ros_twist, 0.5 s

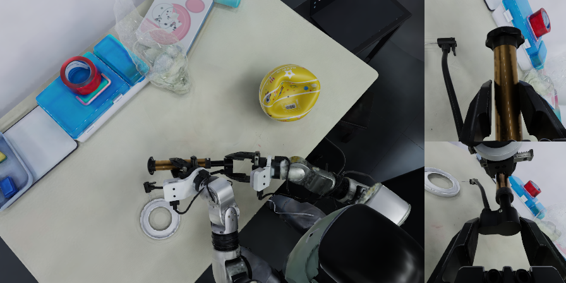R 296 -29 146, 78 59 -21, 58 -56 60, 47. L 404 75 156, 83 11 -54, 52 -50 70, 26. Camera 189 139 977, 21 -21 -95, -72 -70 -1

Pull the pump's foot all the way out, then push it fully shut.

right_twist: {linear: {x: 0.026, y: 0.026, z: 0.001}, angular: {x: 0.00, y: 0.00, z: 0.00}}
right_gripper: {position: 0.002}
left_twist: {linear: {x: 0.000, y: 0.001, z: 0.002}, angular: {x: 0.00, y: 0.00, z: 0.00}}
left_gripper: {position: 0.001}
